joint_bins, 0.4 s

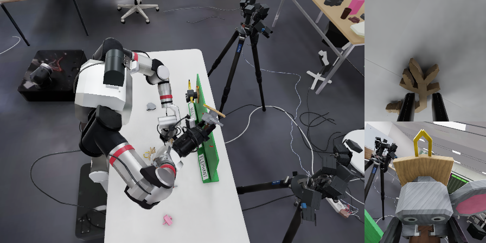R joints -68 -73 95 -119 74 63 22, 429 -114 393, 83 54 15, 44 -78 45, 56. L joints -73 20 -97 -74 59 65 60, 234 69 19, -7 17 -98, -80 -59 -5, 20. Camera 231 -695 1285, 7 57 -82, 99 -13 0

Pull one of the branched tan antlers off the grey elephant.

128 128 128 128 128 128 128 44 102 160 141 55 140 163 100 181
